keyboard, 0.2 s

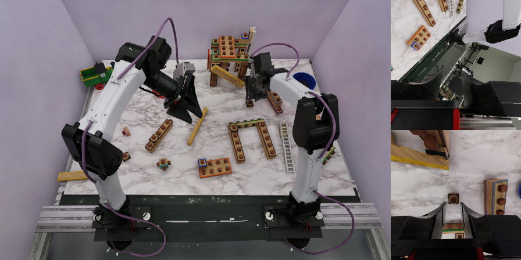R 255 796 602, -5 87 49, 99 0 11, 37. L -1 549 351, 80 56 -21, 55 -83 -12, 50. Camera 848, 0 88 48, 100 0 0

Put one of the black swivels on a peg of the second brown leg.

R> d1 f6 w1 x1
